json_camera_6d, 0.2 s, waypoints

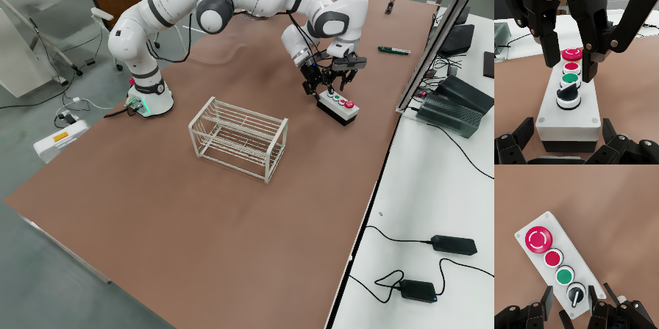R 379 -326 1136, 5 66 75, -100 7 0, 49. L 361 -312 1207, 52 86 -1, -81 48 -34, 88. Camera 844, -2 -59 -81
{"right": {"position": [0.379, -0.326, 1.136], "rotation": [0.053, 0.751, -0.658, -0.998, 0.070, -0.001], "gripper": 0.049}, "left": {"position": [0.361, -0.312, 1.207], "rotation": [0.282, -0.185, -0.941, -0.809, 0.481, -0.337], "gripper": 0.088}}

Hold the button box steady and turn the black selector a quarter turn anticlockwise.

{"right": {"position": [0.375, -0.333, 1.138], "rotation": [-0.066, 0.778, -0.625, -0.997, -0.033, 0.063], "gripper": 0.034}, "left": {"position": [0.359, -0.311, 1.207], "rotation": [0.281, -0.185, -0.942, -0.809, 0.481, -0.336], "gripper": 0.048}}
